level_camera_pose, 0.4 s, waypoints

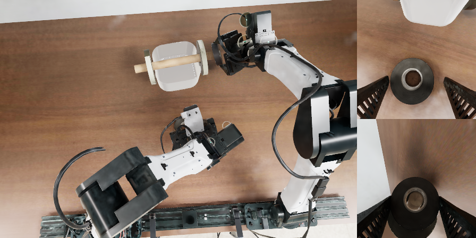R 127 703 459, -48 75 45, 31 63 -71, 76. L 24 759 222, -24 74 63, 94 0 35, 92. Camera 791, -1 95 31, 100 1 0
R532676365452575545531563429076 L506690306476574563594500535092

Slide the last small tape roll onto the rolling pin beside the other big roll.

R531678363437566541517563425035 L505692304476576560593502536092
